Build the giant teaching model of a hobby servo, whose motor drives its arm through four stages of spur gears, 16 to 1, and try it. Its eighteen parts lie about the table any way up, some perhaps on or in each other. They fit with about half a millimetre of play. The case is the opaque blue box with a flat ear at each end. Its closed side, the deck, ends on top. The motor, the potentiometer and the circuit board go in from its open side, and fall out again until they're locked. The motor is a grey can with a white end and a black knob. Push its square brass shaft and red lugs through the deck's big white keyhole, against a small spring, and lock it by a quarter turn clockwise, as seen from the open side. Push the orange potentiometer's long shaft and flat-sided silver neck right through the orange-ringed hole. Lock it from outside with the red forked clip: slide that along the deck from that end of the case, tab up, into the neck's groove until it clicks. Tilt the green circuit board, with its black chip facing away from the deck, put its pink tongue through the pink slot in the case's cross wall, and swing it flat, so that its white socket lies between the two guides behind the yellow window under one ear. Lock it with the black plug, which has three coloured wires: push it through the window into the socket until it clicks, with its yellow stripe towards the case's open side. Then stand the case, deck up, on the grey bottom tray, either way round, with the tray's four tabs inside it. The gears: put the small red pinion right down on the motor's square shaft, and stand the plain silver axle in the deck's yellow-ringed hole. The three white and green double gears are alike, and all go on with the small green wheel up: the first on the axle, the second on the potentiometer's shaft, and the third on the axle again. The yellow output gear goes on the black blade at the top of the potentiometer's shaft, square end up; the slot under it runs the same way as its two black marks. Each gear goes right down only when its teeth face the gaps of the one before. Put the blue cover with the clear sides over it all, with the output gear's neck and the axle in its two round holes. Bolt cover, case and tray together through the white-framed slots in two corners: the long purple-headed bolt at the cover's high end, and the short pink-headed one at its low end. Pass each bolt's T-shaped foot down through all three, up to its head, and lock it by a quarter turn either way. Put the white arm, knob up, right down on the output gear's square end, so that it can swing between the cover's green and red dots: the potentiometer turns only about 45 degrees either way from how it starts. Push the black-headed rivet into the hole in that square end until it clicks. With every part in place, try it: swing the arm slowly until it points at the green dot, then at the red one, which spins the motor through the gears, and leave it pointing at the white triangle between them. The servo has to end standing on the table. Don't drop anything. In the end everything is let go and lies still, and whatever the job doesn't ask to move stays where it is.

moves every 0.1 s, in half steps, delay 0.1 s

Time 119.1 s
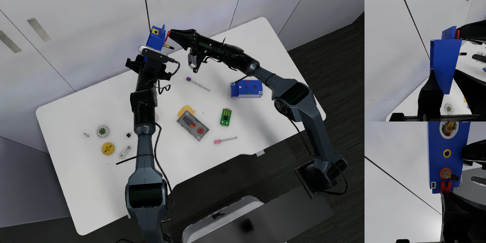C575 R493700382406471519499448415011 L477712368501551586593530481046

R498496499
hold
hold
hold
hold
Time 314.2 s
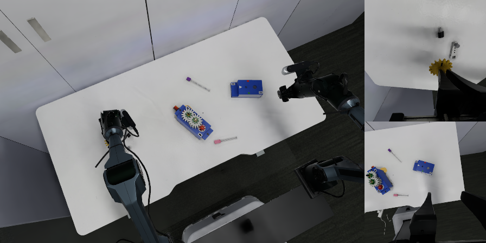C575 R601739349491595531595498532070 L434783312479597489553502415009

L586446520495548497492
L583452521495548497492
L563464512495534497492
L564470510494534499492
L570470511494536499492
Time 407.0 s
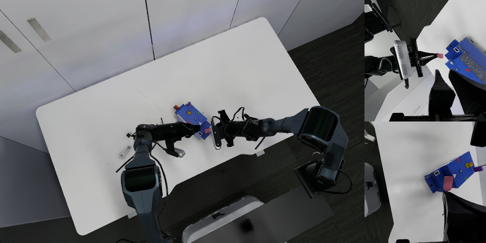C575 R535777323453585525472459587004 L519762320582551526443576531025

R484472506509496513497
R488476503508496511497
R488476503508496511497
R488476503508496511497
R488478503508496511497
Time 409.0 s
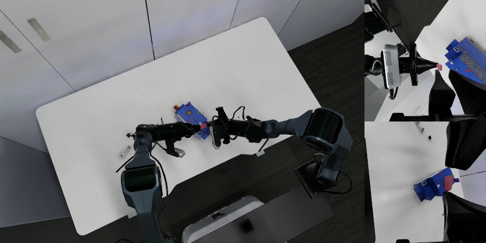C575 R530770325442575531475447581004 L519762320582551526443576531025

L521516508
L521516508
L516514508
L516512508
L511508505
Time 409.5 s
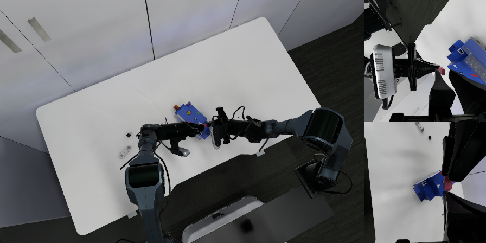C575 R530770325442575531475447581004 L523765321582551526443577530025

L509508504
L509508504
L513510506
L514510504
L507506503
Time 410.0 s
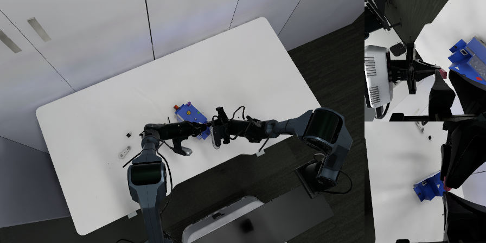C575 R530770325442575531475447581004 L526767322582551526443577530025

L504504502
hold
hold
L500502500500500500476
L500502500500500500476
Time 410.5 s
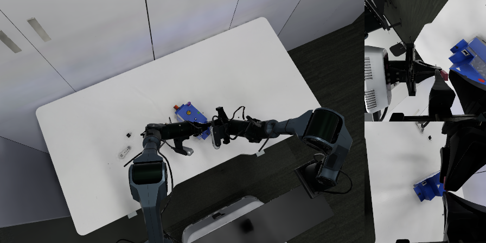C575 R530770325442575531475447581004 L526767322582551526443577530012

L500502500500500500489
L500500500500500500495
L500500500500500500495
L500500500498500499495
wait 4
R500500500498500499514
R500500500500500500514
R500500500501500498510
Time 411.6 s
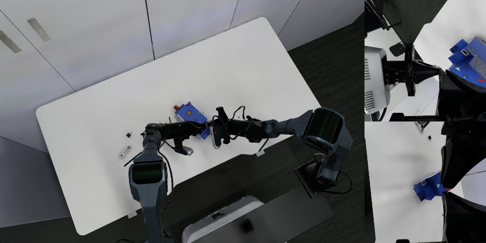C575 R530770325442575531475448581015 L526767323582551526443577528006

hold
hold
hold
hold
hold
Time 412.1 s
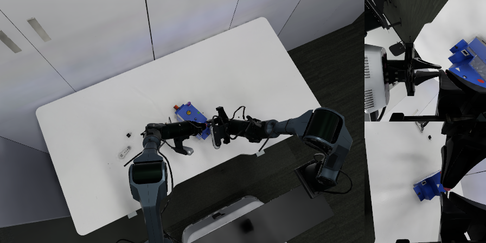C575 R530770325442575531475447581016 L526767323582551526443577528006

hold
hold
hold
R512484493
R524468487
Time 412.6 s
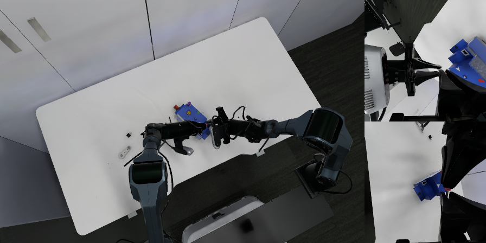C575 R530769325442575531475447581016 L526767323582551526443577529006

R535460481
R544462477
R552474502488514497500 L501500498506512507495
R556484531481528498500 L499500497510524516495
R561492549475540497500 L499498497514534522495
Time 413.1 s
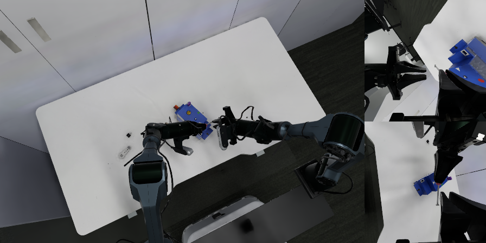C575 R536760324442575532478448583016 L526767322582552524443575532006

R562492556475544497500 L502500496515536525495
R561488553476544500500 L505500494513538524495
R561484553478546501500 L508502493513538524495
R565482550477548502500 L505502494513538524495
R566482548477548502500 L505500494513538524495
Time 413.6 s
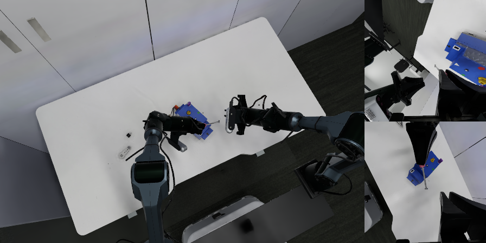C575 R548757334453581535502462592016 L525767322577563510443561556006

R567482545477548502500 L503500493513536524495
R568482543478548501500 L503500493513536524495
R571482538479548501500 L503498495513536524495
R573482537479546501500 L504498495513538524495
R575480533482546500500 L504496495515538525495
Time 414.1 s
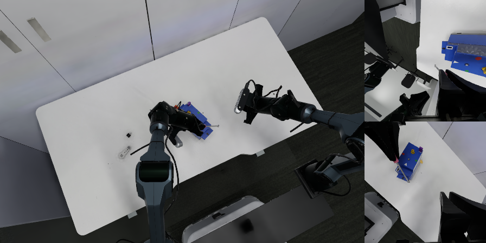C575 R562753343464586536536477590016 L525766321566575497454544577006

R575480529482548500500 L503498495515538525495
R575478524481550502500 L502496496515538525495
R578480523481548502500 L502496496518538524495
R579478519484548501500 L501496498518538524495
R579478515484548501500 L503496499518538524495
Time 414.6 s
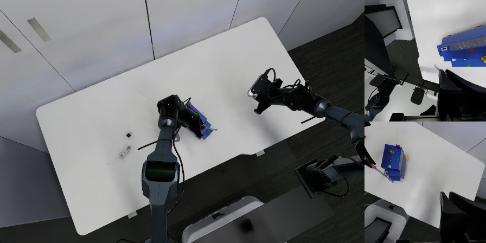C575 R576748348475590535563488576016 L524765320551585489470530591006

R579478511484550501500 L502490501518538524495
R580478509484550501500 L503490499518538524495
R582478505487550500500 L503490499519540525495
R581476502487548500500 L502488501519540525495
R557484500491534500500 L503486504515528516495
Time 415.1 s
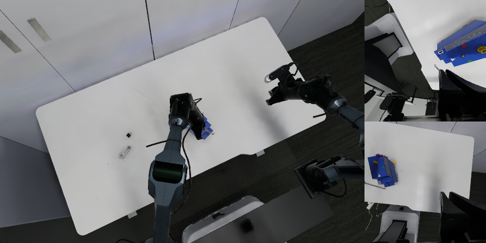C575 R591742349484593533585496552016 L524765319533593486492517598006

R552486498492530498500 L502484505516524514495
R548488496492530498500 L501484507514522513495
R550486497492530498500 L503484508516524514495
R540490499494522499500 L506486507513518510495
R526496501496512498500 L506486507515524511495
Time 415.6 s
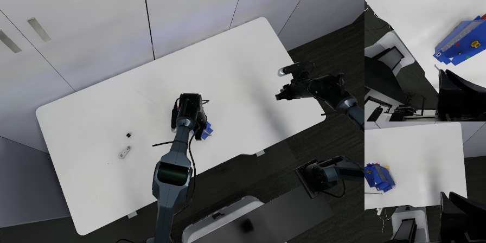C575 R599739348489595530594499535016 L523764319522597487506512599006

R515500501499506497500 L504484506517530517495
R510500502 L504482506521536521495
R510502502 L503482508522538524495
R508502502 L503484508523540522495
R508502502 L503488508523540522495
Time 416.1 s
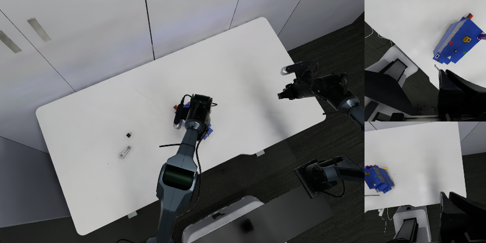C575 R600739348490595530594499533016 L523762318507599492527506596006

R506502501 L504490511523540522495
R504502500 L506490511523540522495
L506490511523540522495
L506490511523540522495
L505490513523542522495
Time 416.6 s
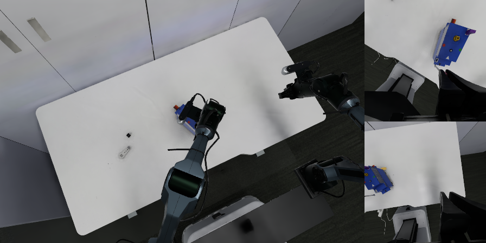C575 R601739349491595530595498533016 L522762317490599503551503586006

L507490514523542522495
L507496514520532514495
L509502513514522507495
L509506513512514503495
L510510511511510501495
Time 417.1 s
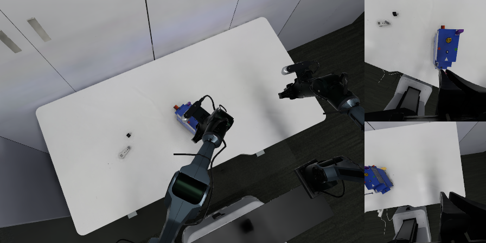C575 R601739349491595530595498533016 L521762318481597513566503575006

L511510510509510500495
L513506510507508499495
L513500510507506499495
L512500508507504499495
L512500508505504498495
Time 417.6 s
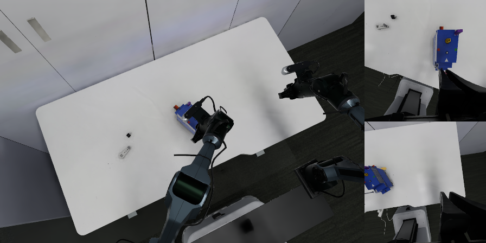C575 R601739349491595530595498533016 L521764318480597515568503574006

L512500508505504498495
L510500507
L507500503
hold
hold
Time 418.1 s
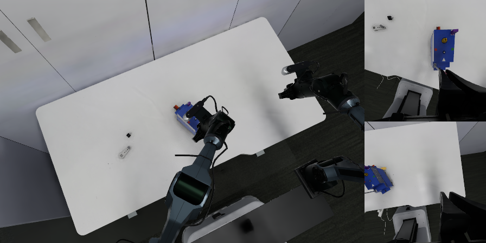C575 R601739349491595530595498533016 L523764319481597517569500572006

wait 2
L499504497
L497508496
L495508497
L491506500
L495504502
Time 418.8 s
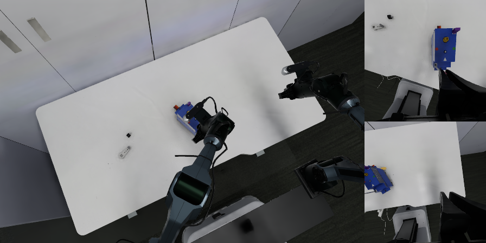C575 R601739349491595530595498533016 L523765318481597517569501572006

L499502502
L502500501
L504500502
L501500503
L498500504
L496500505
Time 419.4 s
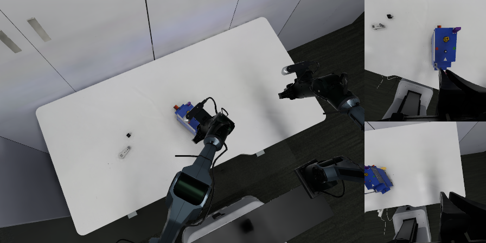C575 R601739349491595530595498533016 L523765319481597517569500572006

L493500506
L495500506
L495502506
L497502505
L503500504
L503502504
L505502504
L499502506
L494502508
L494502508
L493502510
L497502507
L502502505
L503502504
L505502504
L500504504
L494504504
L494504504
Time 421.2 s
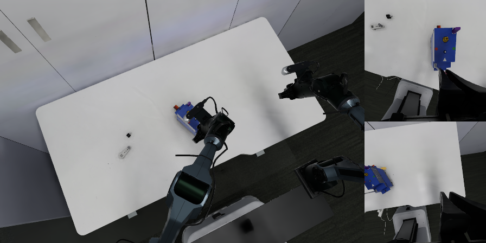C575 R601739349491595530595498533016 L523766319481597518569500572006

L496502505
L495502502
L495504502
L495504502
L495502502
L495502502
L495502502
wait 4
L504508500500498500495
L507516499
L505518498
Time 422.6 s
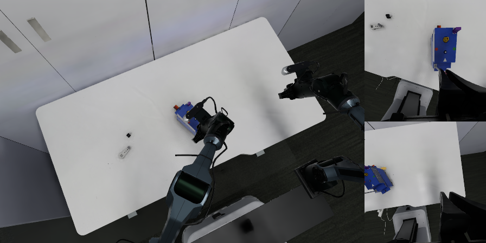C575 R601739349491595530595498533016 L523767319481597517569501572006

L504516497
L499510497501498498495
L495508497
L496504498
L504502497
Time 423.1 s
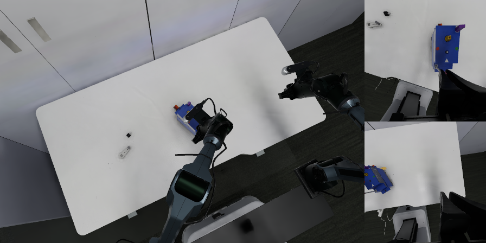C575 R601739349491595530595498533016 L523769319482597517569500573006

L506502496
L507502494
L504502495
L504502497
L500502500
L498502499
hold
L500502500
L505502498
L510502498
L507502499
L509502500
L504502500
L499502502
L499502502
L498504504
L504504502
L509504500
L511504501
L509504500
L504506500
L499508502
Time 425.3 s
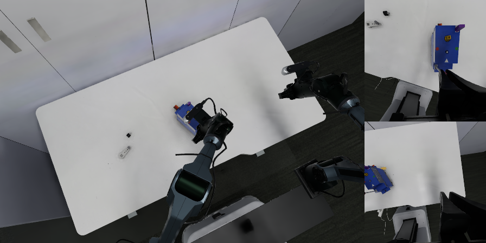C575 R601739349491595530595498533016 L523770319482597517569500573006

L497508501
L499506502
L500506500
L502506501
L502506501
L502506501
L502506501
L500504500
hold
L498496499
L498494499
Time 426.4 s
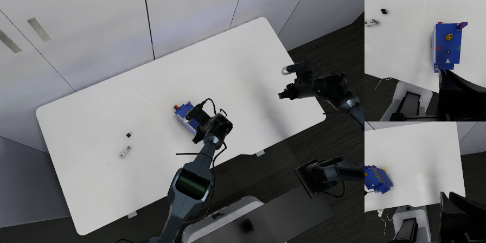C575 R601739349491595530595498533016 L523772319482597517568500573006

L498494499
L500494500
L500510500
L500524500
L501538498
L504550497
L505548498
L505542498498500504495
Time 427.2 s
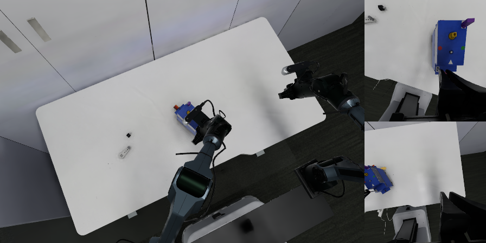C575 R601739349491595530595498533016 L523778319482597517568500574006

L505532498496502505495
L507524499494502508495
L508516502494502508495
L506508501492502507495
L507504499496502505495
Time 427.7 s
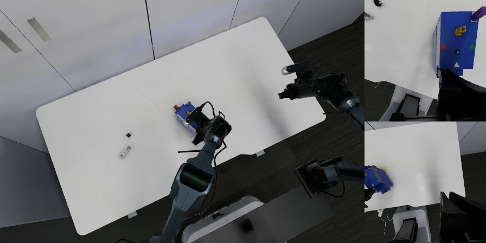C575 R601739349491595530595498533016 L523782320479597515567503574006

L505502498
L507502494501502498495
L508502493504502497495
L505504494
L502504496
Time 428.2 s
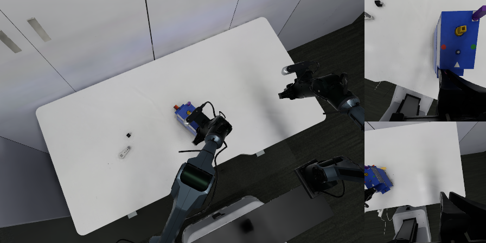C575 R601739349491595530595498533016 L523782320479597516567503574006

L501502498
L500504500
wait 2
L501504498502502496495
L502504496504502495495
L503504495504502495495
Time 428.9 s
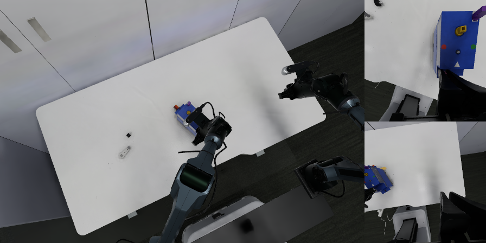C575 R601739349491595530595498533016 L523782320480597516568502574006

L502504496
L501504498
L500504500
L499504502
L497504501
L501504498501500498495
L504506497504500495495
L507506494504500495495
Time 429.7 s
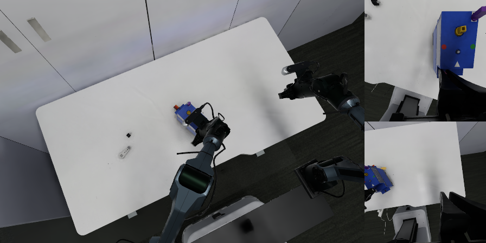C575 R601739349491595530595498533016 L523782319482597519568499573006

L507506494
L506510496498500499495
L505512498495500502495
L504510500
L505510498
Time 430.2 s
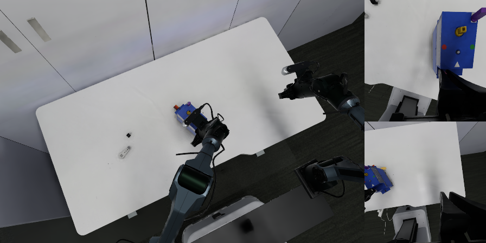C575 R601739349491595530595498533016 L523782320482596519568498574006

L505510498
L504510497
L504510497
L504510497
L504510497
